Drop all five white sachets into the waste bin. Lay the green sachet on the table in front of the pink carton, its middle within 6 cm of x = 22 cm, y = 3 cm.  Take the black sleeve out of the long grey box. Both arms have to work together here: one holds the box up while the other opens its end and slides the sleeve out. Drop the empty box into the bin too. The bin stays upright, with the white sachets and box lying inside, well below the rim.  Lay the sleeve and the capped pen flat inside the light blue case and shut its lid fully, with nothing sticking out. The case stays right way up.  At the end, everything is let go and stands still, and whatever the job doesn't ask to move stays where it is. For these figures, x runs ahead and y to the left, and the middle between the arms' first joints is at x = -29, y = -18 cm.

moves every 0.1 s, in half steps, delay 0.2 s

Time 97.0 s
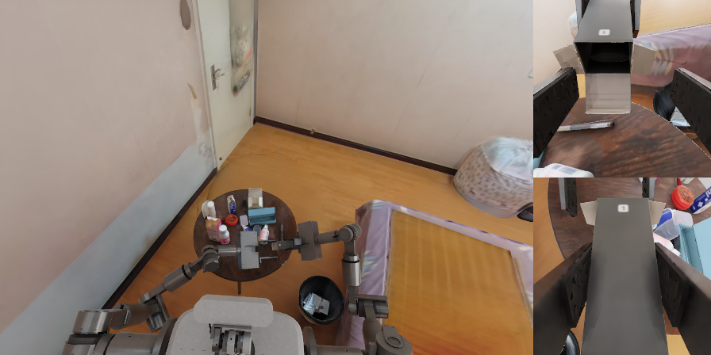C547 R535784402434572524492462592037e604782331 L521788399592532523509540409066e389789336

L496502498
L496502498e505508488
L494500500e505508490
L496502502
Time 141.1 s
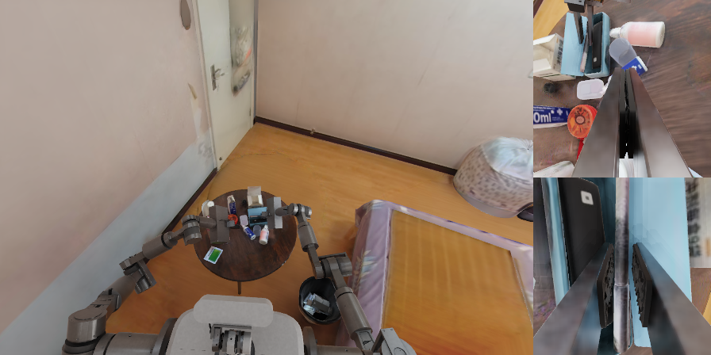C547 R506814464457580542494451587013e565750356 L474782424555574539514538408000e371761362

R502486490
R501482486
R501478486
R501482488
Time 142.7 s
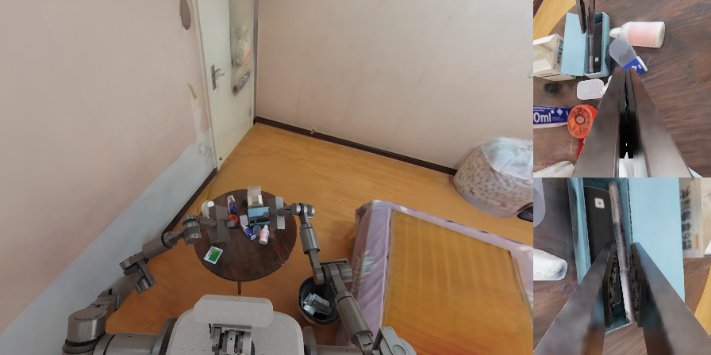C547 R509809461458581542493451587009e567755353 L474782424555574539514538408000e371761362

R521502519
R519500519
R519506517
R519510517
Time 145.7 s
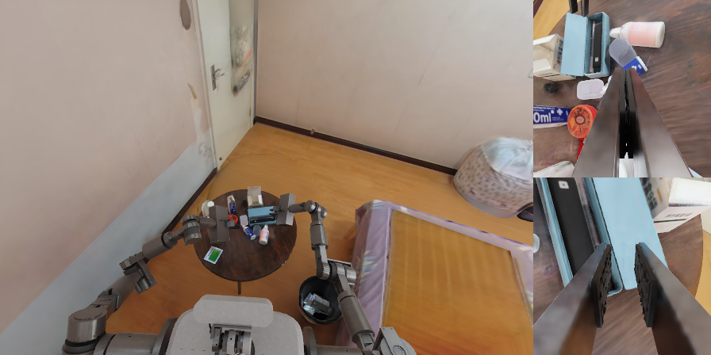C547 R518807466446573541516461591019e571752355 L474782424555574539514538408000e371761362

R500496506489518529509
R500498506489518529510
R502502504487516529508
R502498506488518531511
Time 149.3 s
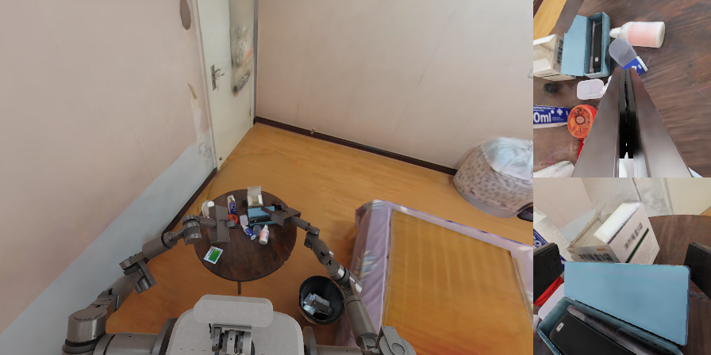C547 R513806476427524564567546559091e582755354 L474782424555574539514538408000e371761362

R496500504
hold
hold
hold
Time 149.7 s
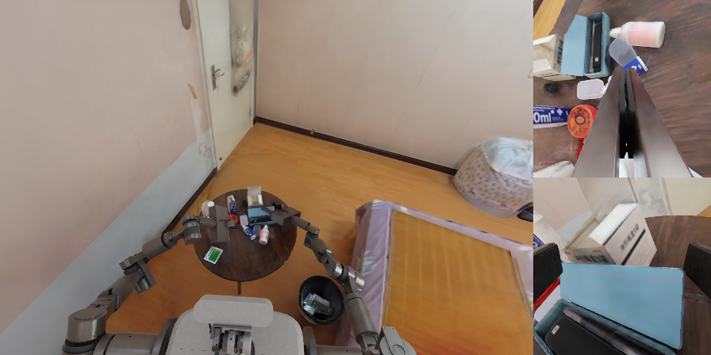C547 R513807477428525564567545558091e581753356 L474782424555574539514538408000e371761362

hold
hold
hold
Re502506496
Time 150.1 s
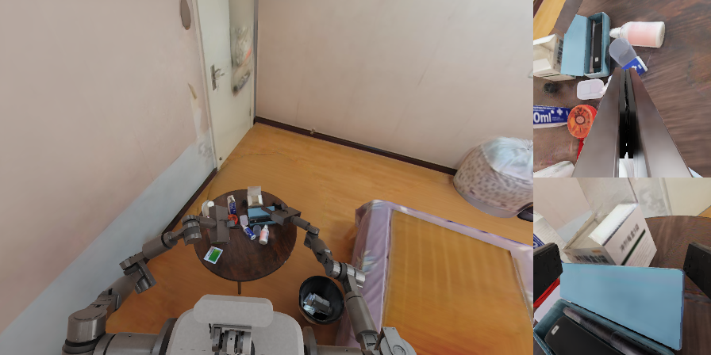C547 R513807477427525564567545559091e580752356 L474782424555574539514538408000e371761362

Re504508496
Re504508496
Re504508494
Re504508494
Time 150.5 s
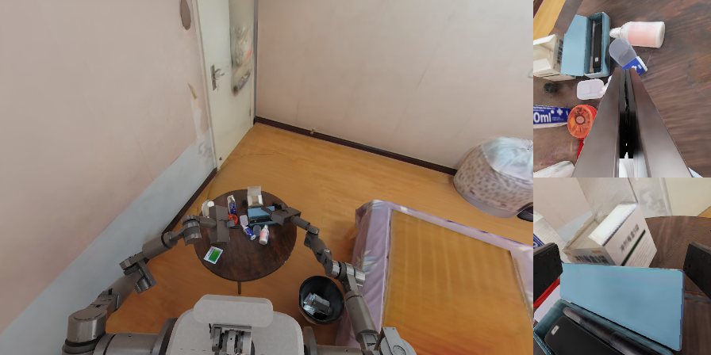C547 R513807477427525564567545559091e580752357 L474782424555574539514538408000e371761362

Re506508494
Re506510494
R496496498
R490494495
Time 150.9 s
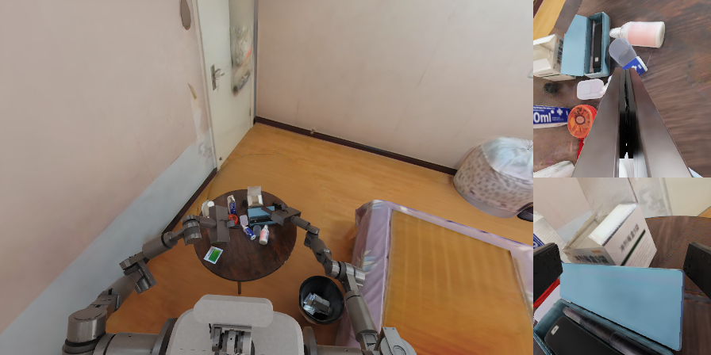C547 R513807477427525564567545559091e579752356 L474782424555574539514538408000e371761362

R490494493e474560461
R496496496e472562461
R491506486
R500492490
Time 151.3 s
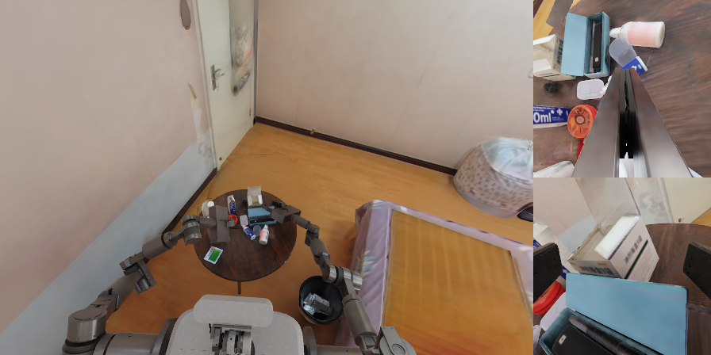C547 R513803478427523565567547558091e577757354 L474782424555574539514538408000e371761362

R501492488
R501496488
R501496488
R501494486
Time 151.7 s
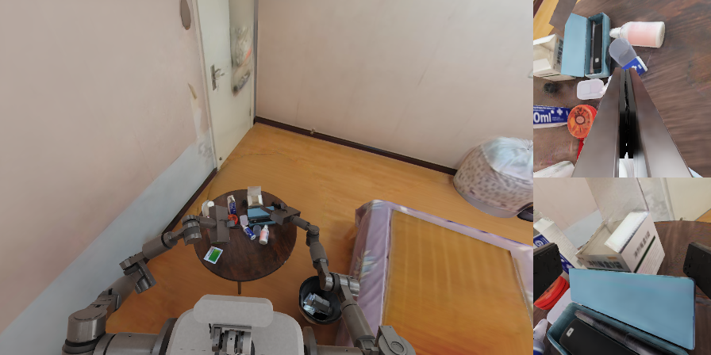C547 R512803475427524564567546559091e575765348 L474782424555574539514538408000e371761362

R502498490
R500500494
R500498494
R500500494
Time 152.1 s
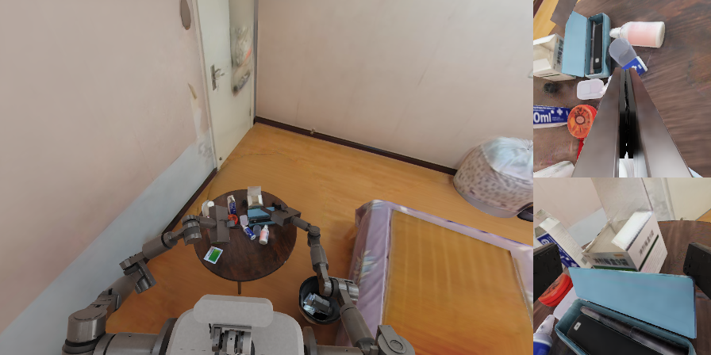C547 R512802473427524564567545559091e574769345 L474782424555574539514538408000e371761362

R500500494e490504493
R500500496e490504493
R500500498
hold
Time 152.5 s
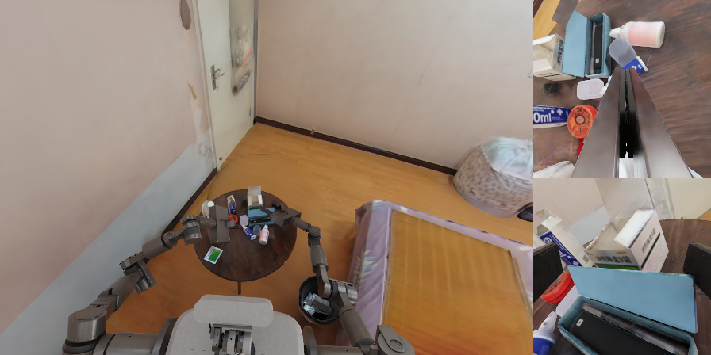C547 R512802472427524564567545559091e573770343 L474782424555574539514538408000e371761362

hold
hold
hold
R501498488496498500500
R503496478494496500500
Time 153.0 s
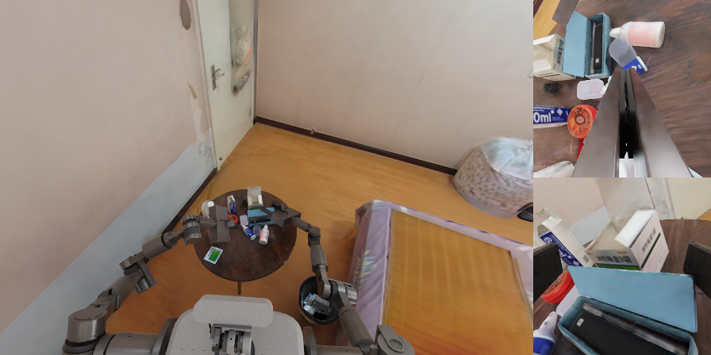C547 R512801472427524564567545559091e573770343 L474782424555574539514538408000e371761362

R503500478492494496500
R501502480486494495500
R501504482486496495500
R501506482486498495500
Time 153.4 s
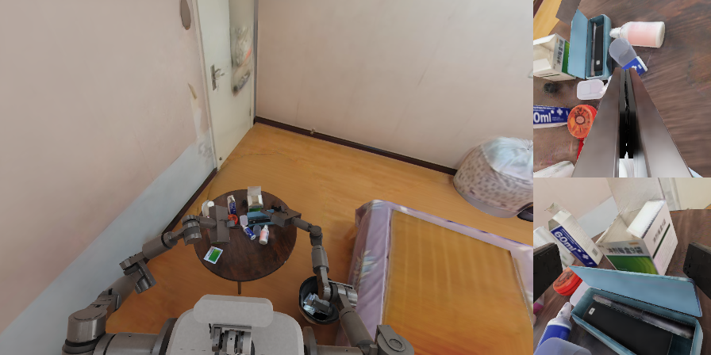C547 R512801467425528560565549558091e574772342 L474782424555574539514538408000e371761362

R501500478484500493500
R501494474484500493500
R499494484490500495500
R497506486488500495500
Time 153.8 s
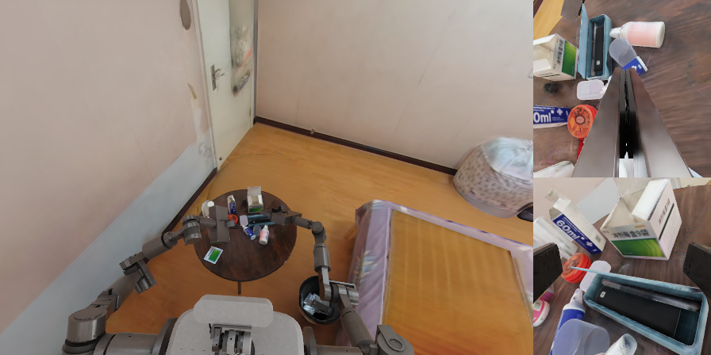C547 R512800463426538555566553552091e575773341 L474782424555574539514538408000e371761362

R495512480482500493500
R493514484484502491500
R493514488488504493500
R494516492490504495500
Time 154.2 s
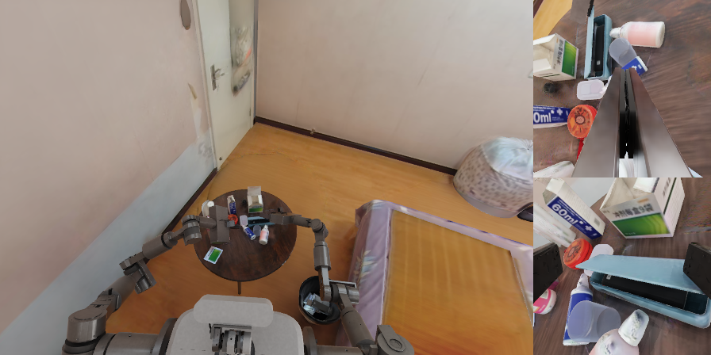C547 R511802459427547550568556546091e575773341 L474782424555574539514538408000e371761362

R496518494492502494500
R498518496494500494500
R498516496
R500508498
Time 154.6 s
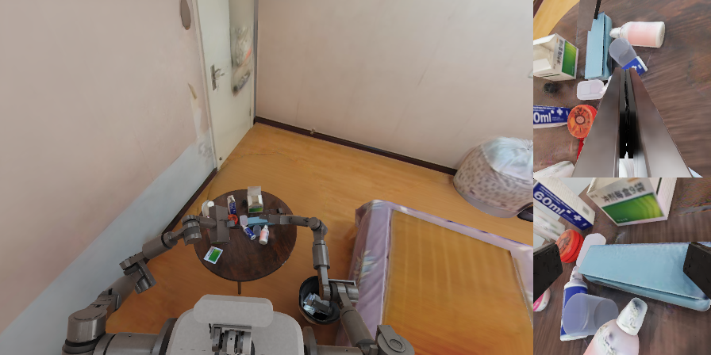C547 R511806458431555548573556540091e574772342 L474782424555574539514538408000e371761362

hold
R500490500
R502478498
R502480498
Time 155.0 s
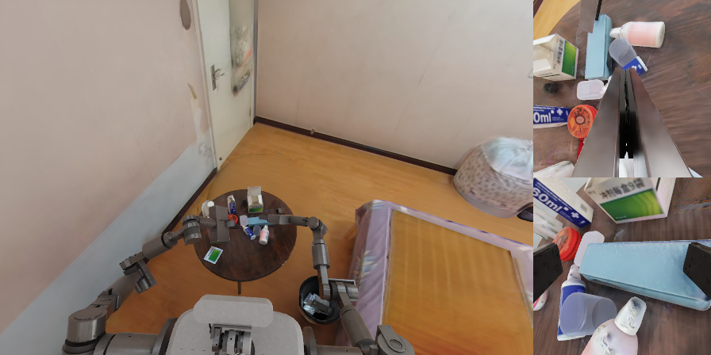C547 R511807458432556547573556540091e574772342 L474782424555574539514538408000e371761362

R506482496
R512480491
R514478491
R513480489
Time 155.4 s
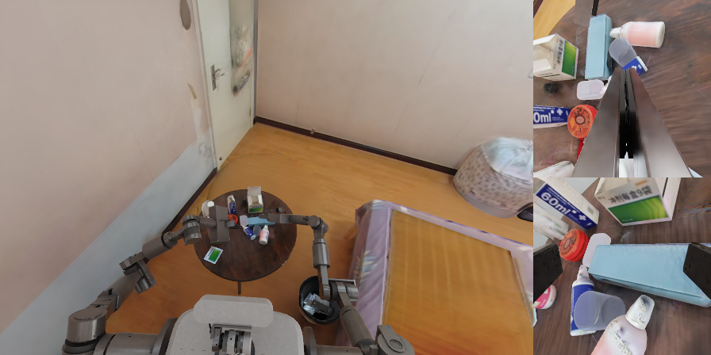C547 R511802456432556547573556539091e574772342 L474782424555574539514538408000e371761362

R511478489
R511478489
R514478491
R510486494
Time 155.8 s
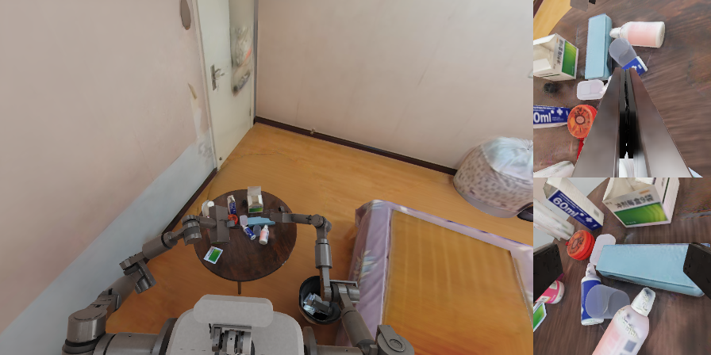C547 R513798454432556547573556539091e576773341 L474782424555574539514538408000e371761362

R504494498
hold
hold
hold
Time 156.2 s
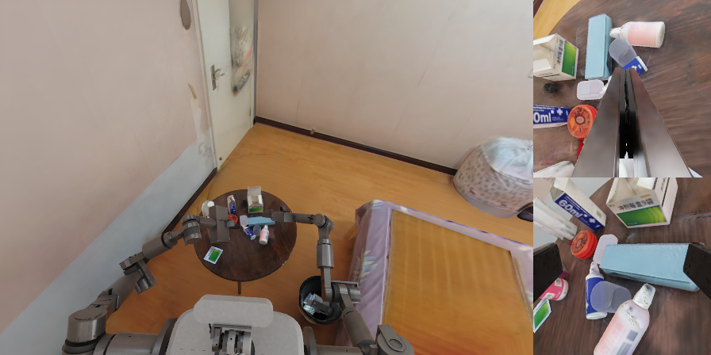C547 R515795453432556547573556540091e577773341 L474782424555574539514538408000e371761362

L500500500500500502540
L500500500500500502540
L500500500500500500540
L500500502500500500540
L500500500500500500540
L500500500500500500519
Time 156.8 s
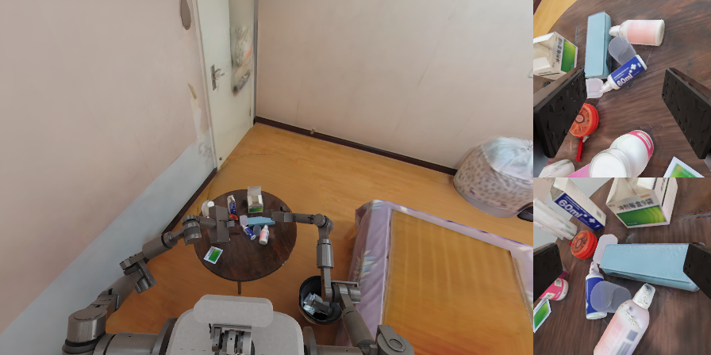C547 R515795453432556547573556540091e577773341 L474782423554575539514538408065e371761362

hold
hold
hold
hold
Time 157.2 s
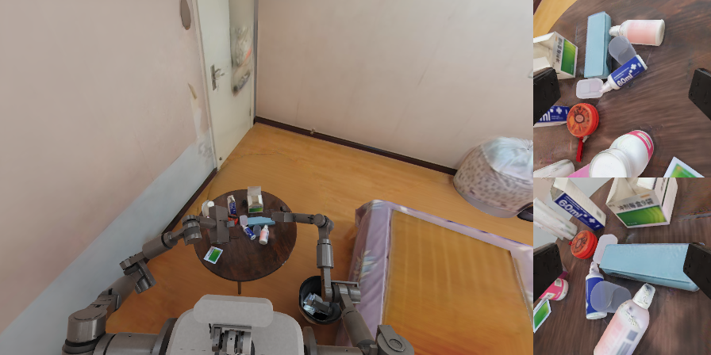C547 R515795453432556547573556540091e577773341 L474782423554575539514538408094e371761362

hold
hold
hold
hold
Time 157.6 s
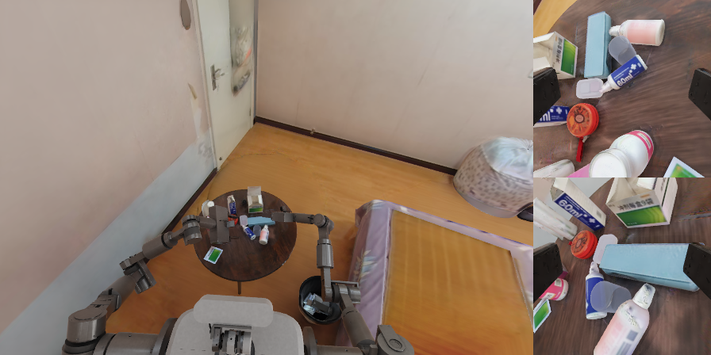C547 R515795453432556547573556540091e577773341 L474782423554575539514538408094e371761362

hold
hold
hold
hold
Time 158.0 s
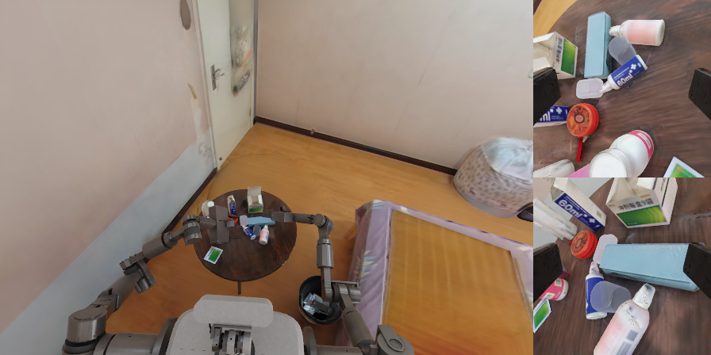C547 R515795453432556547573556540091e577773341 L474782423554575539514538408094e371761362

hold
hold
hold
hold
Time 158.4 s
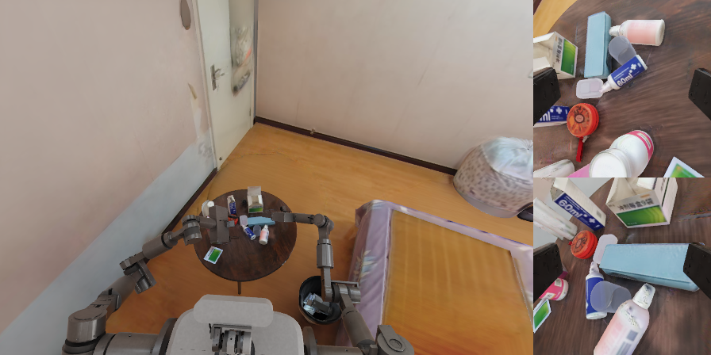C547 R515795453432556547573556540091e577773341 L474782423554575539514538408094e371761362

done
